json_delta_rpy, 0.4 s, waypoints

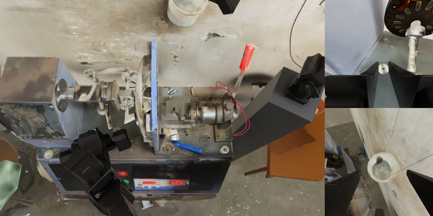R 350 -310 282, 76 0 -65, 0 -100 0, 86. L 490 106 17, 67 -55 -50, -64 -77 0, 17. Camera 228 166 757, 15 -29 -95, -88 -48 0

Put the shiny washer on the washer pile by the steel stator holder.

{"right": {"position": {"x": -0.2, "y": -0.3, "z": 0.4}, "rotation": {"roll": 0.0, "pitch": -0.1, "yaw": 0.0}}, "left": {"position": {"x": -1.1, "y": 1.4, "z": 9.5}, "rotation": {"roll": 0.0, "pitch": 0.2, "yaw": -0.2}, "grip": 0.08}}
